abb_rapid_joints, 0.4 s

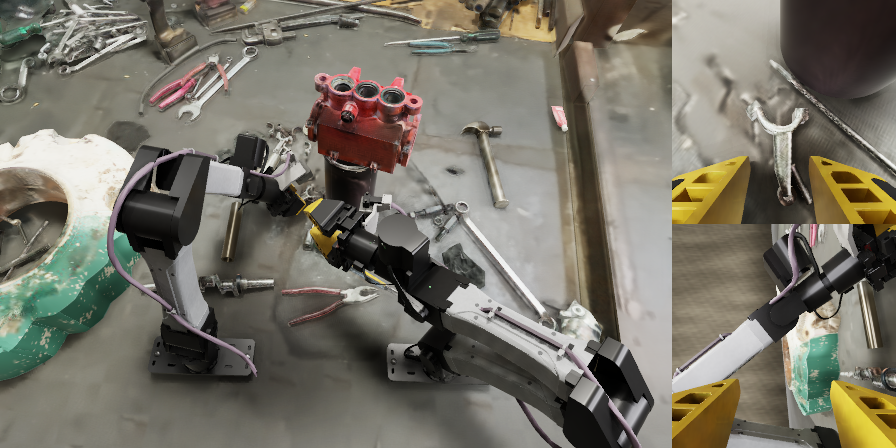R joints 48 42 18 15 -8 90, 190 14 231, 55 82 -15, -10 -11 -99, 57. L joints -10 108 52 -4 30 38, 381 78 27, 35 -56 -75, -84 -54 1, 37. Camera -183 -32 854, 51 1 -86, 3 -100 0
T_ROB_R: MoveAbsJ [47.6,42.3,18.1,15.4,-8.4,89.9], vmax, fine, tool0;
T_ROB_R: g_MoveTo 57.3;
T_ROB_L: MoveAbsJ [-10.5,108.1,52.4,-3.5,29.9,38.2], vmax, fine, tool0;
T_ROB_L: g_MoveTo 37.0;

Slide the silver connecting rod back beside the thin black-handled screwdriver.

T_ROB_R: g_MoveTo 58.4;
T_ROB_L: MoveAbsJ [-11.1,110.4,52.6,-1.4,29.0,37.5], vmax, fine, tool0;
T_ROB_L: g_MoveTo 35.8;
